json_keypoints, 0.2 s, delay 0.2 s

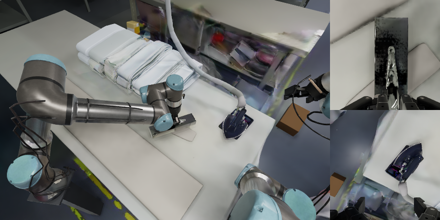R 374 -538 375, 42 1 -91, 5 100 3, 82. L 392 -39 87, 0 0 -100, 88 47 0, 17. Camera -165 -65 918, 61 8 -79, 12 -99 0
{"right": {"points": [323.6, -538.8, 483.6, 371.4, -588.9, 373.1, 376.0, -487.0, 376.0]}, "left": {"points": [392.0, -39.0, 207.2, 408.6, -30.3, 87.3, 375.8, -48.0, 87.2]}}

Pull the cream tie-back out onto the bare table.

{"right": {"points": [333.8, -412.1, 393.5, 360.3, -458.1, 277.0, 375.3, -369.8, 280.0]}, "left": {"points": [274.8, 19.9, 232.2, 284.6, 22.6, 112.2, 265.3, 17.1, 112.2]}}
